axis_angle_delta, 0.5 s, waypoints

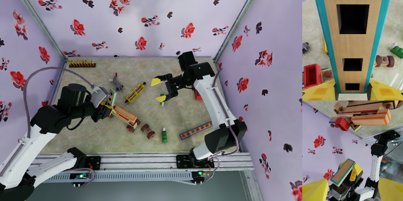R 259 -86 307, -5 85 -53, -84 -33 -44, 57. L 201 125 280, 47 -59 -66, -75 -66 5, 31. Camera -121 -44 912, 48 -3 -88, -2 -100 2

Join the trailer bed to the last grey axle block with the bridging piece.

right position: -0.1 0.7 0.2; rotation: 0.80 0.59 0.13 3.3; gripper: 5.7
left position: 2.5 -7.1 5.9; rotation: -0.39 -0.81 -0.44 30.2; gripper: 0.0
